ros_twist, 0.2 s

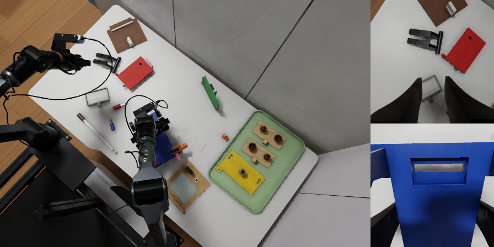R 278 0 57, 5 4 -100, 94 -35 3, 91. L 294 345 224, 42 5 -91, 51 -84 18, 29. Camera 204 -239 1191, 16 14 -98, 64 -77 0

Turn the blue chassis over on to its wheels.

right_twist: {linear: {x: 0.044, y: -0.017, z: 0.092}, angular: {x: 0.41, y: -0.52, z: 0.12}}
right_gripper: {position: 0.050}
left_twist: {linear: {x: 0.000, y: 0.000, z: 0.000}, angular: {x: 0.00, y: 0.00, z: 0.00}}
left_gripper: {position: 0.034}
